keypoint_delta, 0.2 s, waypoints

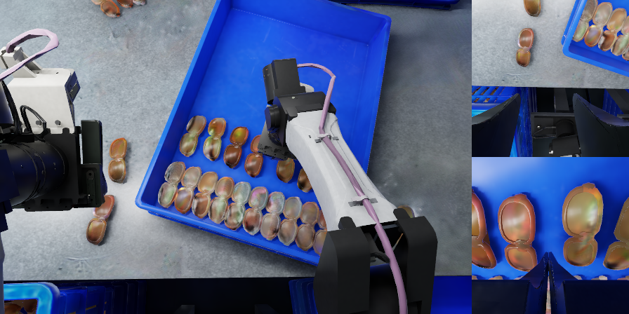R 109 654 238, 7 96 25, 96 0 -29, 0. L -195 433 108, -1 91 41, 100 0 3, 57. Camera 706, 4 94 33, 100 -4 0

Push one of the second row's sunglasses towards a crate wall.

R501515499500501498500501498 L481530497502499494511499503
